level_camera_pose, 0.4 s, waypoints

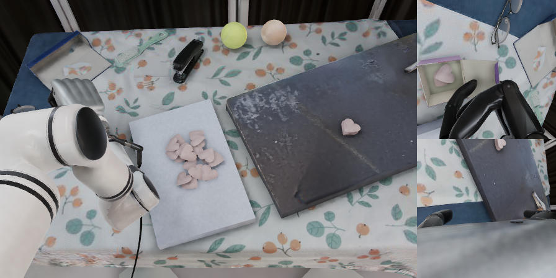R 445 599 285, -42 74 52, 12 -53 84, 97, tips -17 71 142, -22 155 140, -27 82 85, -45 82 84, -55 84 62. L -333 661 468, -18 92 35, -22 -39 90, 27, tips 28 93 116, 48 118 132, 39 81 78, 58 80 75, 65 81 53. Camera 740, -6 86 51, 100 7 0
R611650321458574552512447584097t500500500i500500500m500500500r500500500l500500500 L417665367482592535478461590027t500500500i500500500m500500500r500500500l500500500

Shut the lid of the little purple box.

R611650321458574552512447584096 L420661357487599511477486596055t503496506i501510502
